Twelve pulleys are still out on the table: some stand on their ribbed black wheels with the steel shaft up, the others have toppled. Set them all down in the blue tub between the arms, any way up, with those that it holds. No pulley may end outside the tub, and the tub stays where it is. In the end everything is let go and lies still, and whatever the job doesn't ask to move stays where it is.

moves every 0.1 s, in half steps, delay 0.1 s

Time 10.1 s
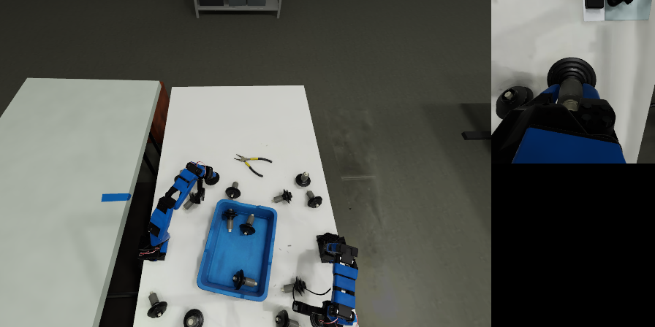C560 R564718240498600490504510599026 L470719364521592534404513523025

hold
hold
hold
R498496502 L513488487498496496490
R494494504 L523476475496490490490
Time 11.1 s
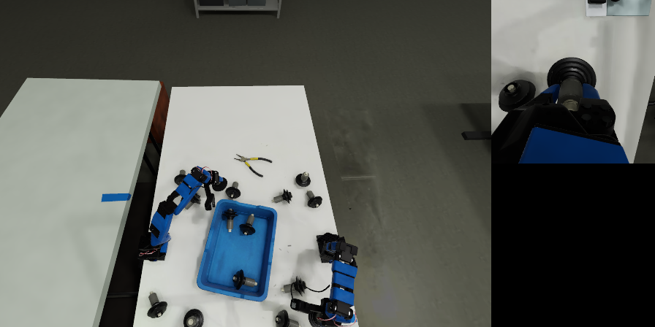C560 R562716241497599489502511599026 L479712353526591531404526504025

R477486511496500504490 L523462435489488487490
R486490507 L514482457490494494490
R479490511496502504490 L512498455488492497490
R469490517496502506490 L513504437482486497490
R463488520496504506490 L520502423480490499490
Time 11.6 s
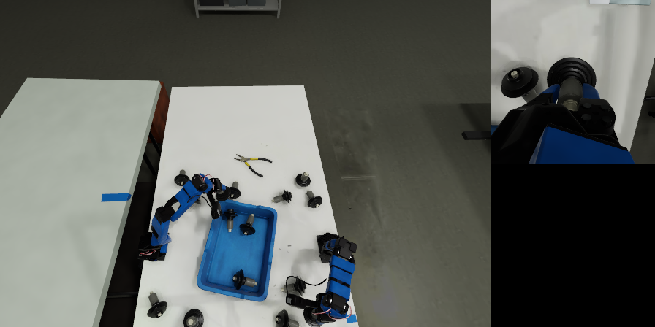C560 R557713244494599486501514599026 L482706339528593524406532487025

R477496513 L512498457490494498490
R475496515498502504490 L506506456490494502490
R467492520498500506490 L507510438484488503490
R459490526498502508490 L512512422482490503490
R471494517 L506508450488494503490
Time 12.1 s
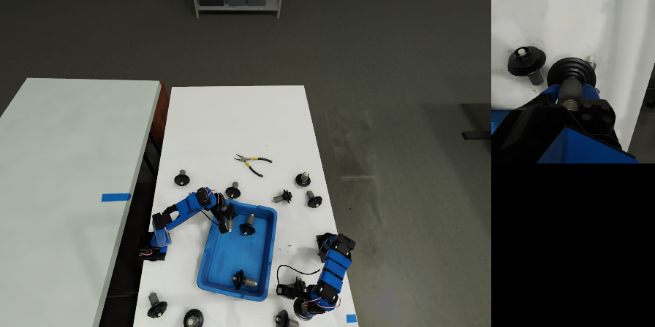C560 R549711248490598484500516599026 L486707324527595515409530473025

R469492521498504506490 L502510450490494504490
R461490528498500508490 L501512438486486503490
R452488534498504510490 L500514422486490507490
R467490522498504508490 L500510450492494506490
R465490526498502510490 L496510450492494506490
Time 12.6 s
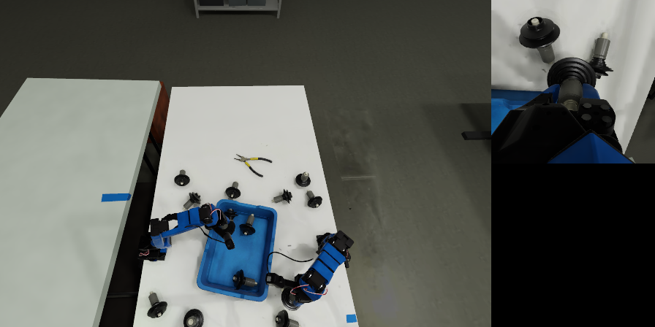C560 R540709255484597483499517599026 L486709309522597507411523460025

R456490536499500512490 L493512438490486506490
R448488544499506514490 L492516424490492508490
R463490528500504510490 L492512452494494506490
R461494530499504514490 L490514453494492504490
R450500542501502516490 L487518441492486504490
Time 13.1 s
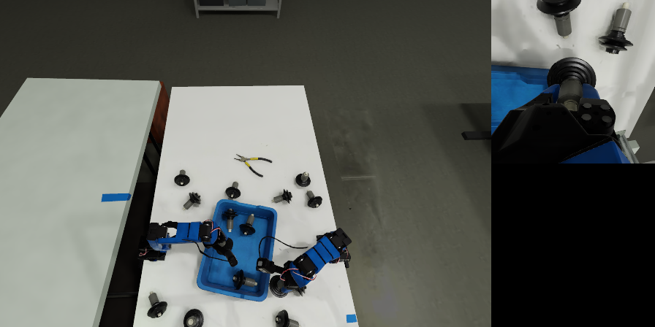C560 R531706263476595483497517599026 L484712295517599502416515448025

R441504553503504518490 L483522427492490504490
R458504536503504512490 L490516453494492502490
R462518534504504510490 L488518461496492504490
R454530540505500516490 L484524457494486504490
R450536550507502518490 L478530449496488506490
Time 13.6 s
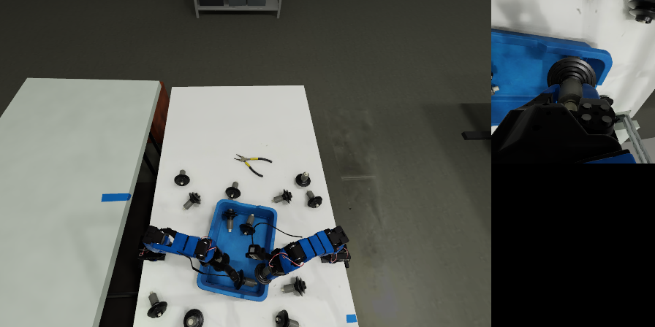C560 R520707273461591485494514599026 L481717282514599498423510437025

R469552527505500512490 L484534463498490506490
R488568501502496506490 L491540478498494504490
R498558496 L493536488
R498548494 L494532492
R500554490500496500490 L496534496
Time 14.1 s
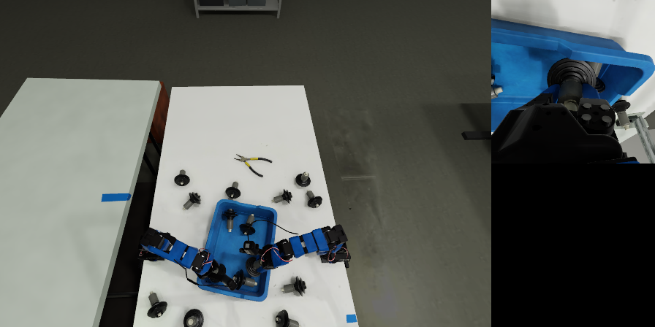C560 R514719278453587487493511599026 L479724275513599497428507431025

R504552492 L494526498502502504516
R504540494 L492512496502504504516
R500522500500500500515 L492478496502504502512
R500512502500502500515 L490450498
R508480504500502500512 L480442467494508494500
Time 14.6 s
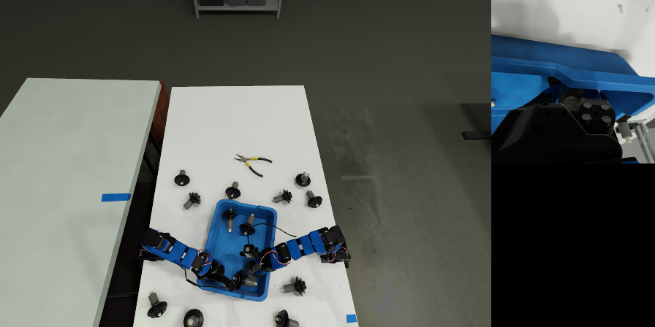C560 R514727277452587486491511599032 L478723275513599497428507431039

R520454509 L469448434487514485500
R530450495497504488500 L463468428486518489500
R535454478495508478500 L467488436488514495500
R529466475495508480500 L472498449492510500500
R530482459493506482500 L476500455494510500500
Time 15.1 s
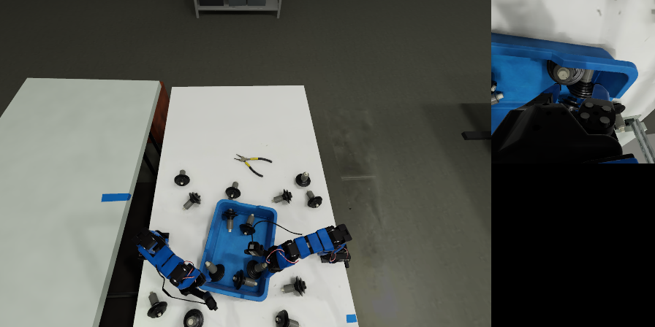C560 R519715275459590486494513599039 L470713261521597485423507437039

R539494446493508476500 L478502453492510498500
R543498438495506474500 L476506453492510500500
R526508461499504482500 L485508471496506500500
R528516459501504482507 L487510475498506502507
R536516448499508476507 L483512469496506502507
